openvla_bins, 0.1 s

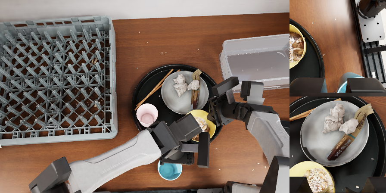R 249 74 880, -44 -9 89, 83 -41 37, 30. L 81 197 777, 38 46 80, -15 89 -44, 5. Camera 902, -2 -36 -93

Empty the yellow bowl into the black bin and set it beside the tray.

128 128 127 128 128 129 0 128 128 128 128 128 128 0
